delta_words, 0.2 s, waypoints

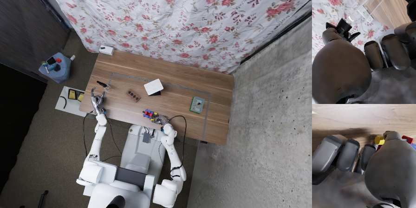R -29 1272 102, -76 63 -15, -41 -64 -65, 20, tips -26 -154 233, -23 -181 232, 0 -139 141, 17 -145 132, 34 -150 121. L -512 1173 358, 43 20 88, -90 8 42, 84, tips -53 123 235, -54 223 233, -8 139 139, 10 147 132, 30 150 125. Camera 1305, 0 98 20, 100 0 0

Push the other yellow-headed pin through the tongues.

R right 16 up 18 away 5 tipaway 0 open 1t500500500i500500500m500500500 L right 0 open 2t500500500m500500500
